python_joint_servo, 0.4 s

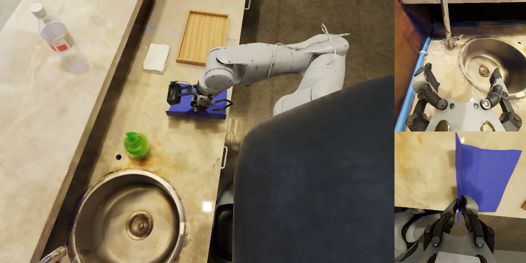R joints -133 -31 136 -135 -23 18 81, 260 -397 104, 26 2 -97, 5 -100 0, 9. L joints 128 -67 -89 -135 71 6 -11, 347 231 131, 94 -17 -28, -17 -98 4, 121. Camera 213 -2 844, 4 -38 -92, -99 -12 0
right.servo_j([-2.329, -0.538, 2.378, -2.354, -0.406, 0.318, 1.417])
right.gripper.move(0.009)
left.servo_j([2.237, -1.169, -1.556, -2.364, 1.247, 0.113, -0.193])
left.gripper.move(0.121)

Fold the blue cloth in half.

right.servo_j([-2.435, -0.546, 2.592, -2.187, -0.302, 0.113, 1.398])
right.gripper.move(0.000)
